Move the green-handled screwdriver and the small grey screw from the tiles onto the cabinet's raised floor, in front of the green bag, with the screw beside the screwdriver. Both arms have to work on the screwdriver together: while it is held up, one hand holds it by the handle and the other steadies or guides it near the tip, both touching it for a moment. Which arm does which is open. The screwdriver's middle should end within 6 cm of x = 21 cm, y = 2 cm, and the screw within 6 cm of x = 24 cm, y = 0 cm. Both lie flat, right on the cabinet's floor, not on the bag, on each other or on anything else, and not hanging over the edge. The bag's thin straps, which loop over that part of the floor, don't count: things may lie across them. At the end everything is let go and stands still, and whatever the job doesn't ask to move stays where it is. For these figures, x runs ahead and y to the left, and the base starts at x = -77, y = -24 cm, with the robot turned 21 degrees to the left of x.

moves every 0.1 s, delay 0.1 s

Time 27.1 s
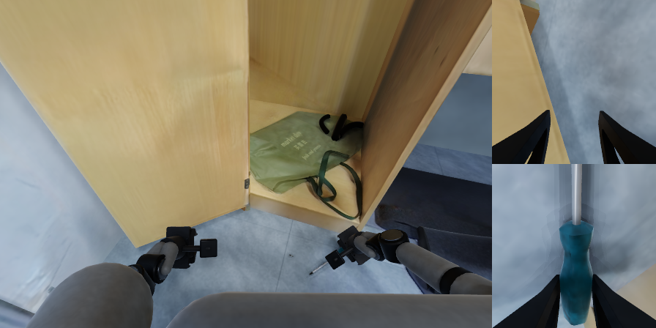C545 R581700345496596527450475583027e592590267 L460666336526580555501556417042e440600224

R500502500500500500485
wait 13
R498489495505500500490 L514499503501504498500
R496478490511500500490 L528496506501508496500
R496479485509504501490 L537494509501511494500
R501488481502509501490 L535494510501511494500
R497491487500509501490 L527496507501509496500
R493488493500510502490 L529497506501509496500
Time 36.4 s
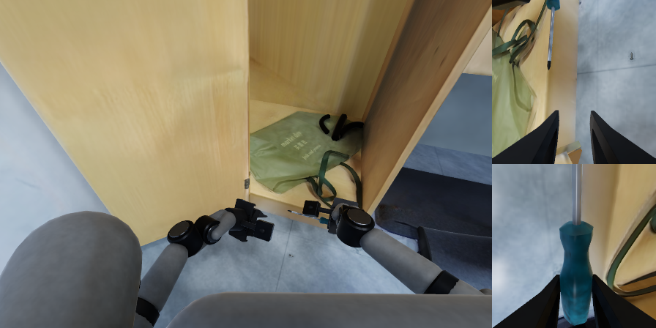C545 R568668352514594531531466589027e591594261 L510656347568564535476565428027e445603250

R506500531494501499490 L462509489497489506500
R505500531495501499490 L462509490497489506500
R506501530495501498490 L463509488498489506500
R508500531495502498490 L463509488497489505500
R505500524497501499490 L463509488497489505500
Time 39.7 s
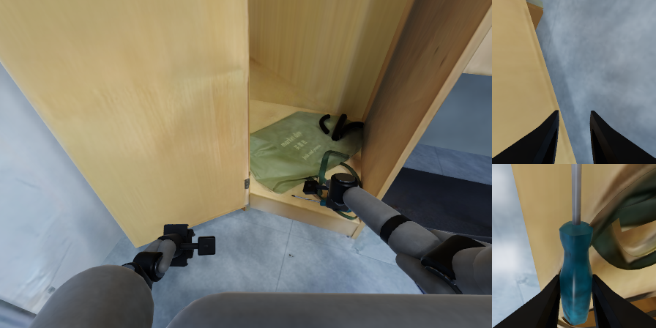C545 R574674372518597518533477592027e576588284 L459663336525580555502556417027e439599223

R500501500499500500513
R500501500500500500510
R500502498
R500503497
R500503497
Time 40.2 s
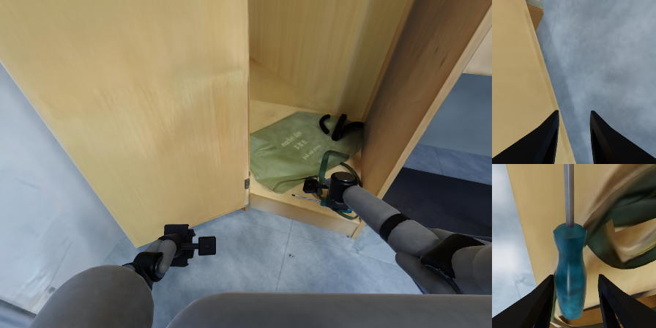C545 R574673372518597518533477592038e576588284 L459663336525580555502556417027e439599223

R498492495
R496480494
R488480486
R481485478
R483495480
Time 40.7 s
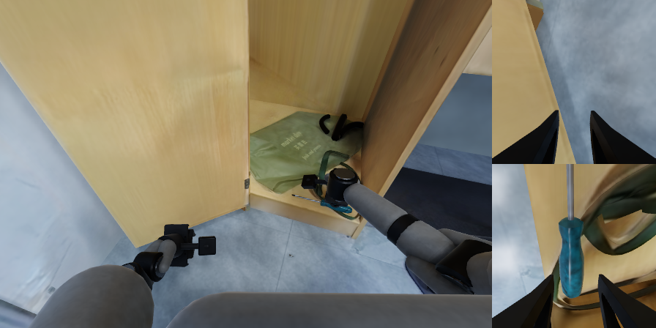C545 R570665370518596520533475591038e580588281 L459663336525580555502556417027e439599223

R483502478497500501500
R481504475
R472504472
R481505480
R483504482
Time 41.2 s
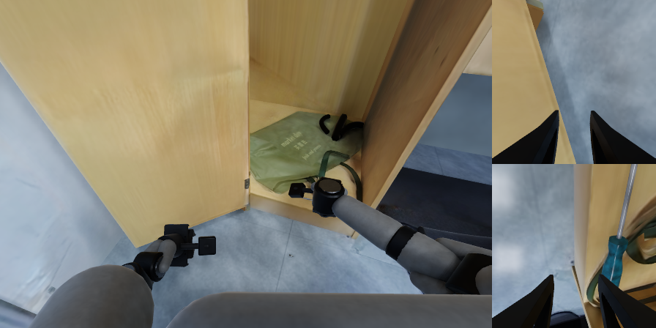C545 R559664360517597518533478592038e582589277 L459663336525580555502556417027e439599223

R480505479499500501500
R470506473498499502500
R474517474496499503494
R477525479496499505494
R477529481496498506500
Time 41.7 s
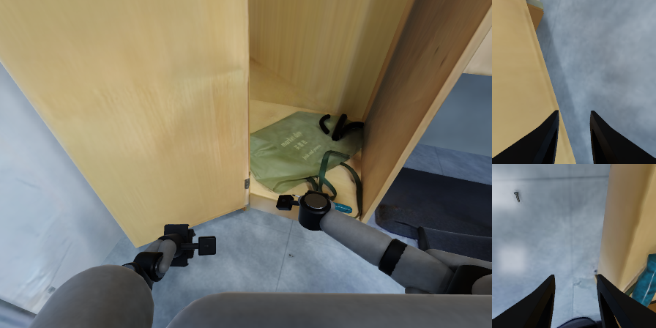C545 R549668350515598515533481592034e580592274 L459663336525580555502556417027e439599223

R486520487497499504500
R486520489497499504494
R485522490498499504494
R483525486497499505500
R485522485496500504500
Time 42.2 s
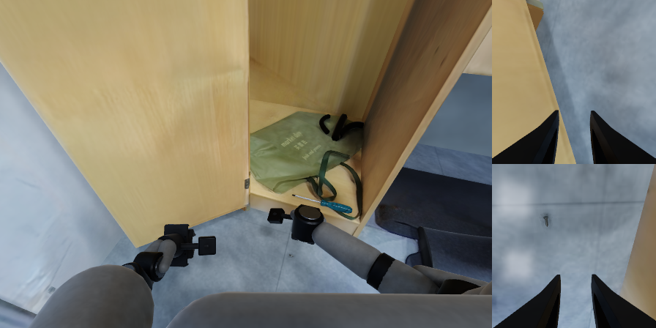C545 R541679344508599511531487594026e575597271 L459663336525580555502556417027e439599223

R492512494
R492509497499500503495
R492510497500499503495
R494511493499500502500
R493510492
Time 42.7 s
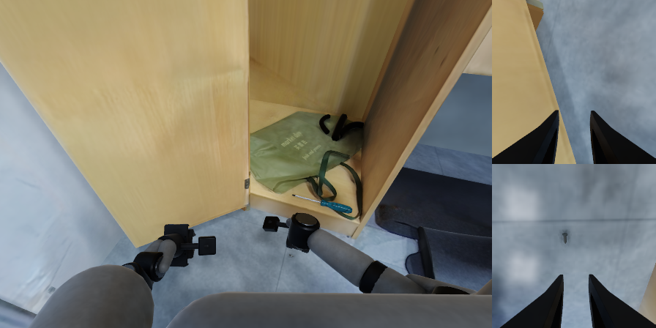C545 R537685341504600509531491595021e572599269 L459663336525580555502556417027e439599223

R494508496499500502500
R494507498
R495508497499500502500
R494508496
R496506497
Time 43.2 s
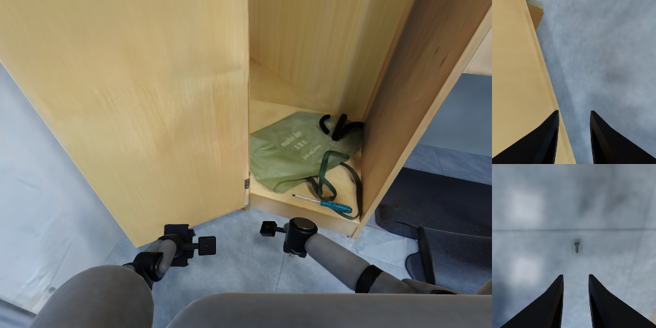C545 R535688339502600507531493595021e570600269 L459663336525580555502556417027e439599223

R497503498
R498502500
R499501500
hold
hold
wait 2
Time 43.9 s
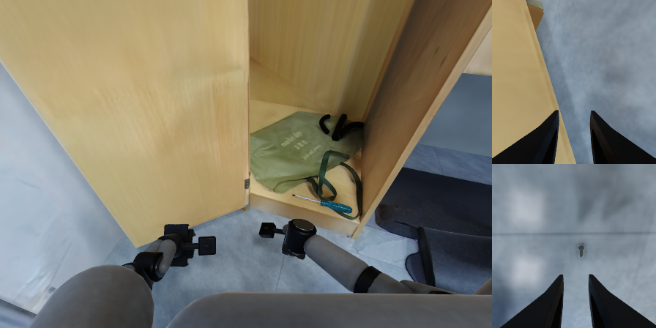C545 R534689339501600507531493595021e569600269 L459663336525580555502556417027e439599223

hold
R500510503497501501500
R500517506496502501500
R499513505497502500500
R494508507498501501500
R495508507
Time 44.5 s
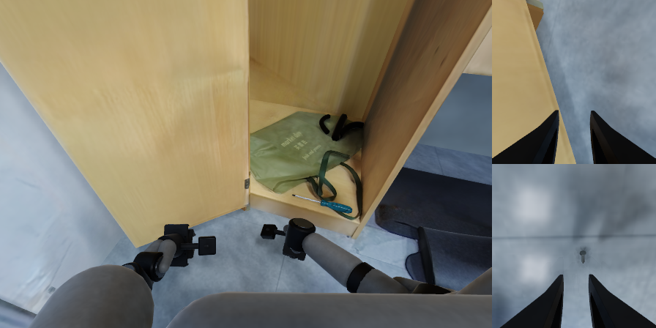C545 R535694339501600501533498594021e566600271 L459663336525580555502556417027e439599223

R499509505499501500500
R498508503
R497506504499501500500
R498505505
R499505504
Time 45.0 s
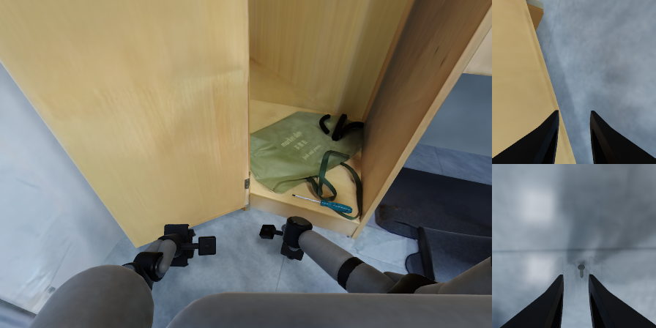C545 R534699340500600499536501593021e561600274 L459663336525580555502556417027e439599223

R499506503
R500504502
R500500503
R500499503
R500499503
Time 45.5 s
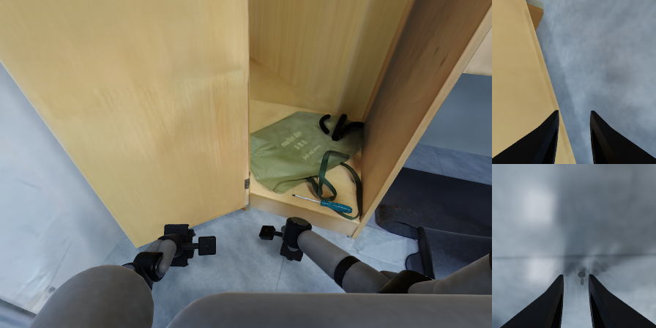C545 R534701340500600498536502593021e559599275 L459663336525580555502556417027e439599223

R500499503
R500499503
R500499503
hold
hold
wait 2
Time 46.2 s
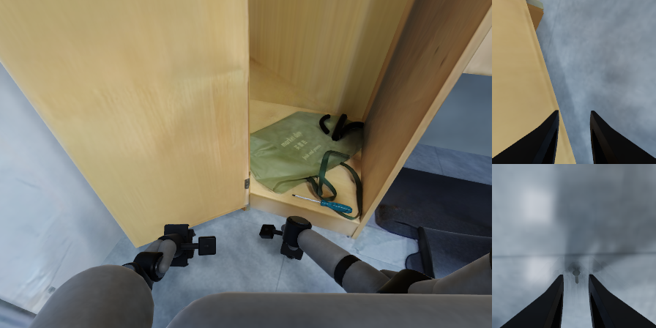C545 R535700341500600499536501593021e559599276 L459663336525580555502556417027e439599223

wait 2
R500504500
R500506500
R500506500
R502504500
R501503501501500500495
R501502501501500500495
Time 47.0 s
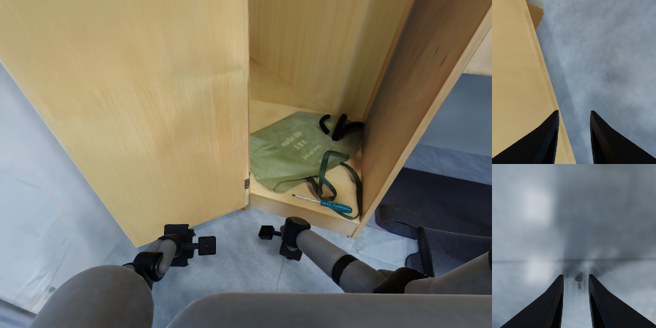C545 R534701341500600499535501594020e558599276 L459663336525580555502556417027e439599223

R502502500500500500490
R502503499500500500492
R502503499500500500493
R502502499500500500495
R502502500500500500495
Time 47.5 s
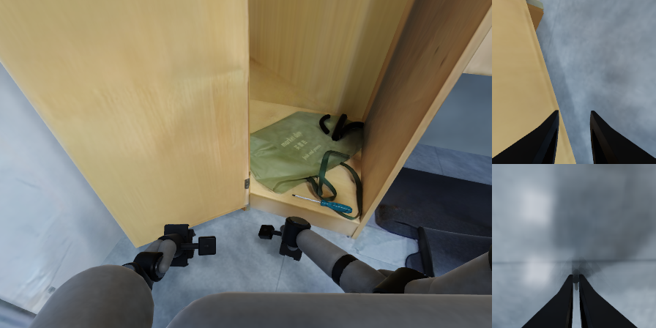C545 R534701341500600500535500594004e558599276 L459663336525580555502556417027e439599223

hold
R500503498
R501502498
R501502498
R500502498500501500505
R500502499
R500502499
R500502499
R500502499
R500502499
R500502499
R500502499
R500502499
R500502499
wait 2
R500502499
R500502499499500500520
R500502499499500500520
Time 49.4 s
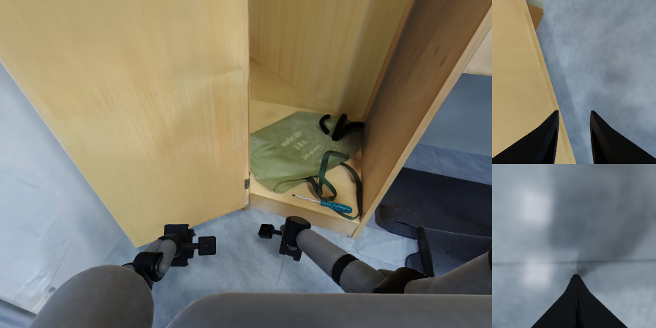C545 R534701342499600501535500594002e558599276 L459663336525580555502556417027e439599223

R500502498499500500515
R499502498
R499502498
R499502498
R499501498
R499503497
R499505497
R499506497
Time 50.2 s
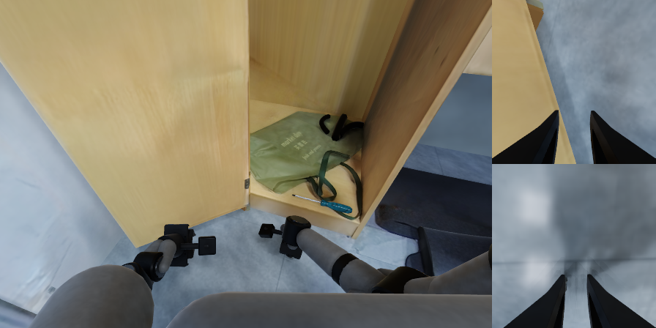C545 R534701342500600501535500594019e558599277 L459663336525580555502556417027e439599223

R500507496
R500507496
R500507496
R499507495
R499506495
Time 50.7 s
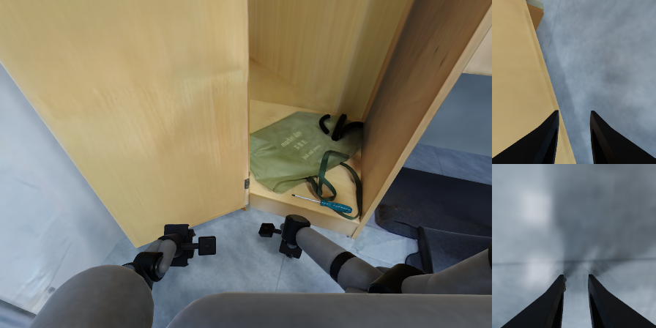C545 R534701343500600500536500593021e557598278 L459663336525580555502556417027e439599223

R499506496
R499506496
R499506496
R499506496
R499506496
R498506496
R498506496
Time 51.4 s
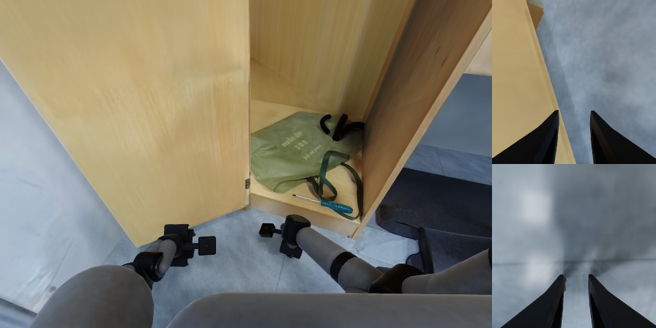C545 R534701343500600500536500593021e557598277 L459663336525580555502556417027e439599223

R498506496
R497506496
R497506496
R497506496
R497506496
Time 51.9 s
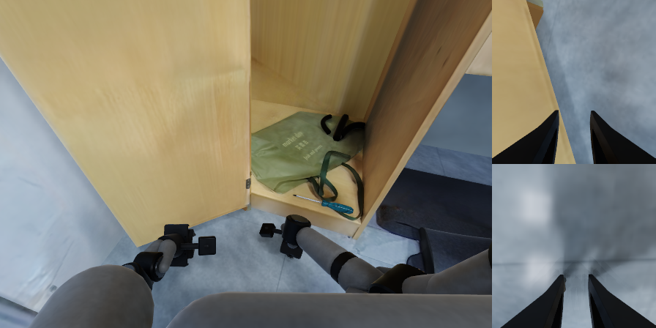C545 R535701343500600500537500593021e557598277 L459663336525580555502556417027e439599223

R496503496500498500500 B502501495
R496501496501497501500 B502501494
R495501493 B502501494
R495502491 B501501494
R498502492
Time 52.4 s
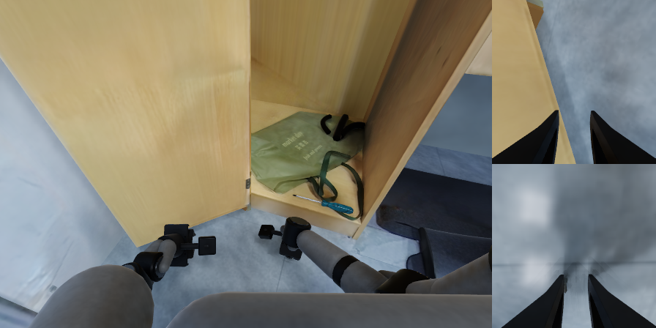C545 R534701341499600501535499594020e559599276 L459663336525580555502556417027e439599223

R499502492
R500501497
R500498504
R500497505
R499497506
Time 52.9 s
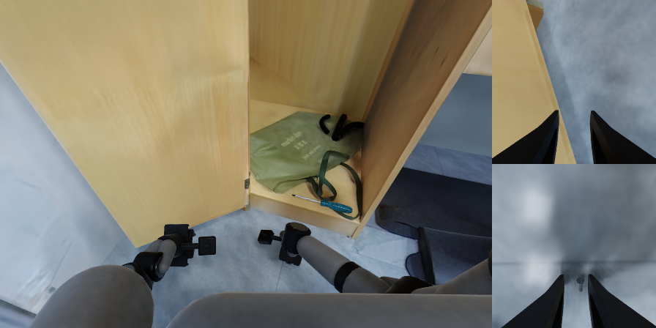C545 R533702338499600500534501594020e559600273 L459663336525580555502556417027e439599223

R500497505
R499498504
R499499503
R500500503
R500500502
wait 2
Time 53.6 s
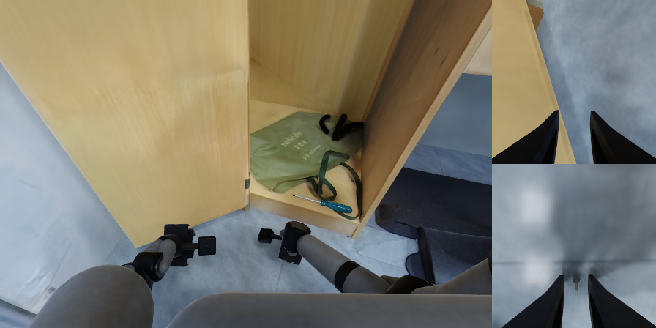C545 R533702339500600500534500594020e560600274 L459663336525580555502556417027e439599223

hold
R500502500
R500504500
R500505500
R499504501
R500503503
R500503502
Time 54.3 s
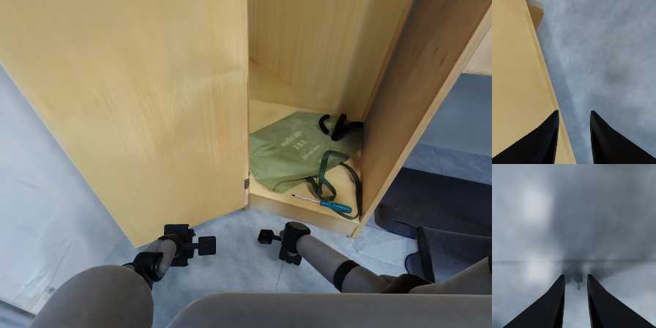C545 R533702338500600499534501594019e559600274 L459663336525580555502556417027e439599223

R500503502
R500503502
R500503502
R500503502
R500503502
R500503502
R500503502
R500503501
R500503502
R500502502
R500503502
R500502502
R500502502
R500502502501500500495
R500502502501500500495
R500502501501500500491
R500502500500500500493
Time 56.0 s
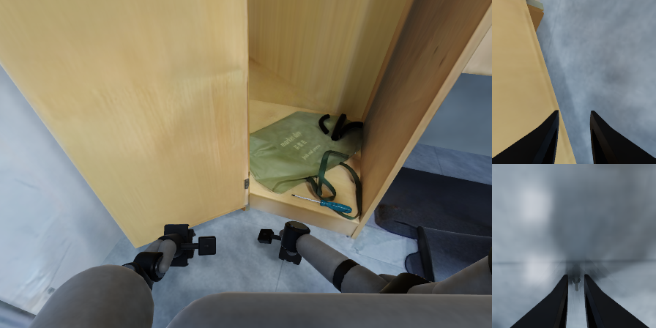C545 R533702338500600500534500594012e559600275 L459663336525580555502556417027e439599223

R500502500500500500495
R500502500500500500495
R500502500500500500495
R500502499500500500495
R500502499500500500505
R500502499
R500502499
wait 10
R501492500505500500500
R501482501511500500500
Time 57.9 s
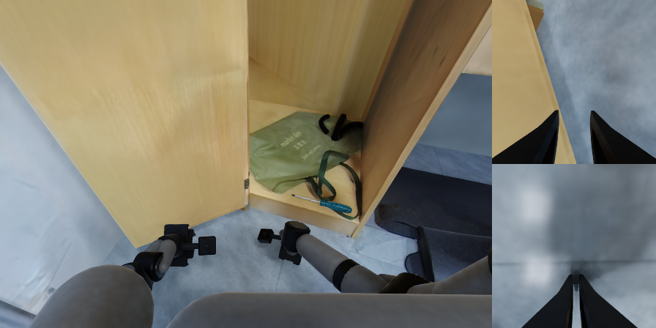C545 R533701339500600501535499594005e560600274 L459663336525580555502556417027e439599223

R512471505513499499500
R525466508512499499500
R533460517513499498500
R535457521513499498500
R532457520512498499500
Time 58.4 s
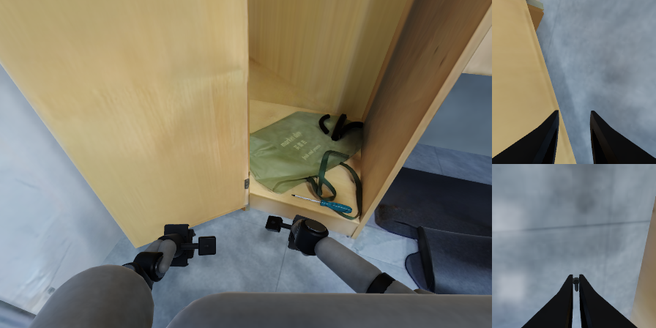C545 R540683346499597525533477592005e575601264 L459663336525580555502556417027e439599223

R534456521512499499500
R536461527511500498500
R535467529509500498500
R528482530504501499500
R525493532500503499500
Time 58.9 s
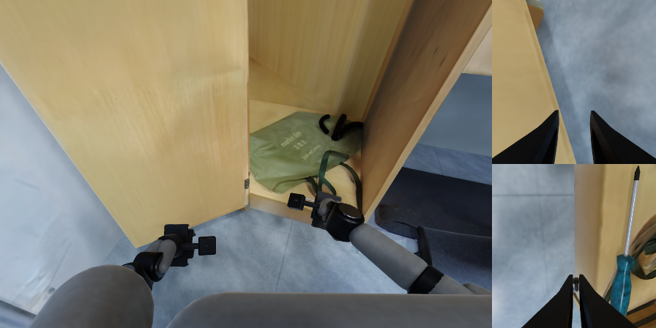C545 R555665358500591541531461587005e587595262 L459663336525580555502556417027e439599223

R521500531497504500500
R510498521497502501500
R511497523498502500500
R515500527497502500500
R520499531496503500500
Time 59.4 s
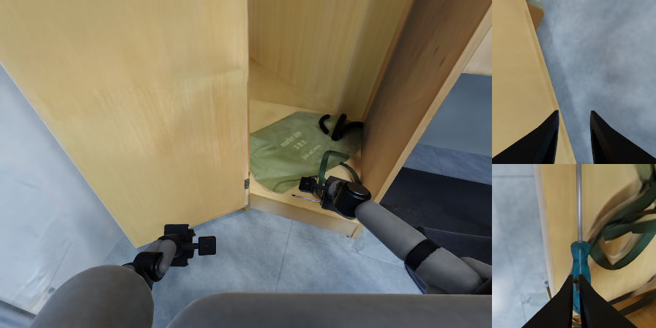C545 R566665370504592538534463586005e586592271 L459663336525580555502556417027e439599223

R512495524
R507502521497502501500
R508511519495502501500
R510511518494502501500
R503508514496501500500
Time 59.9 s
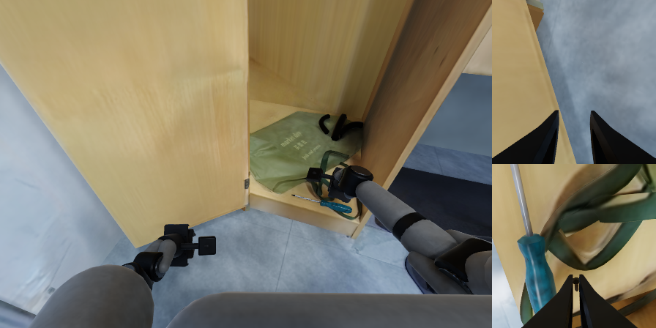C545 R574668380505595531538470587005e579587283 L459663336525580555502556417027e439599223

R497508509497500500500
R495510505497499500500
R499509503
R500505505499500500500
R499503506
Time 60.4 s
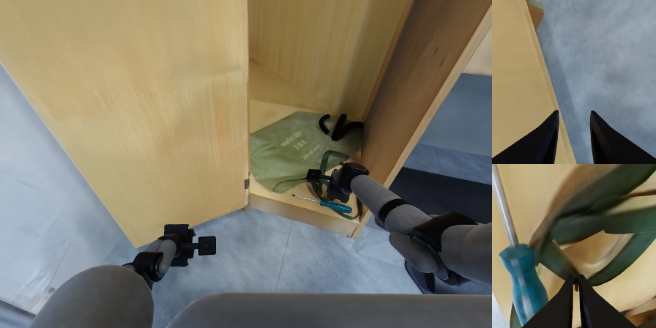C545 R575674382505597524539476589005e572583291 L459663336525580555502556417027e439599223

R499500506
R499502504
R501504503
R501505503
R499501504e490494508
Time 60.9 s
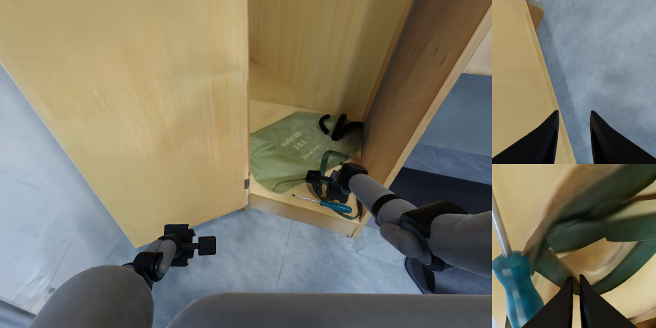C545 R575676383504597524539477589005e568581295 L459663336525580555502556417027e439599223

R500500500500500500500 B500500500
R500500500
R501502499
R503502499
R503500500
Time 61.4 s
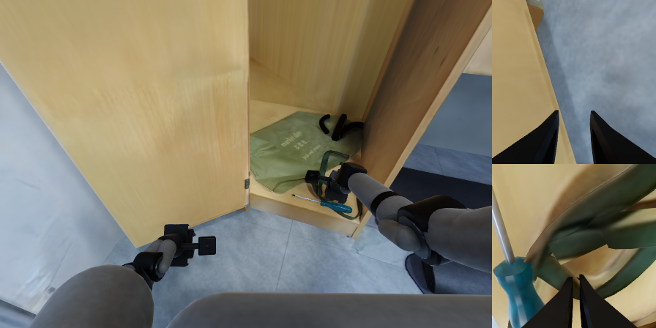C545 R574677383504597523539477589005e568580296 L459663336525580555502556417027e439599223

R502500501
hold
R502500500
R503500500
hold
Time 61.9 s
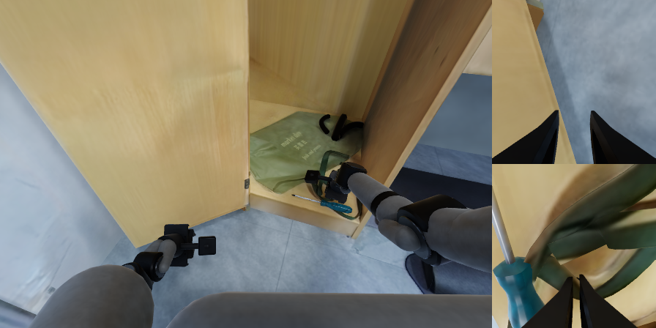C545 R574676383504597524539477589005e568579296 L459663336525580555502556417027e439599223

R501502500
hold
hold
hold
hold
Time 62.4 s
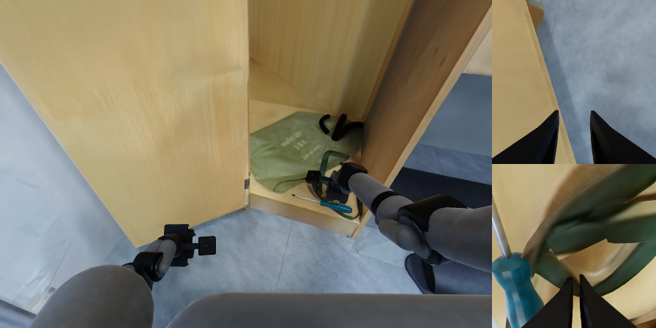C545 R575677383505597523540477589005e567579297 L459663336525580555502556417027e439599223

R498498502
R497496504
R496497505
R497500506
R493501507
R488502504
R486504500499498503500
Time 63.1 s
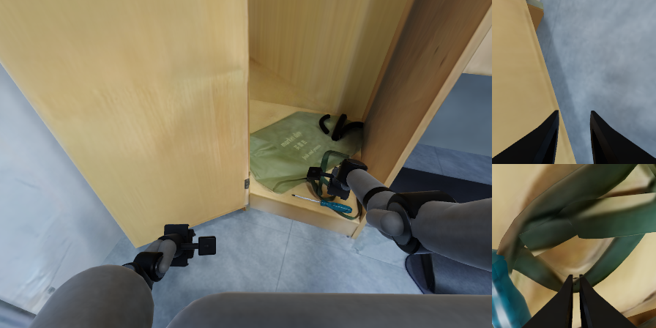C545 R576675386507597525539475588005e563578299 L459663336525580555502556417027e439599223

R493507497
R499505497
R501503498
R501502498
R500502498e495502500
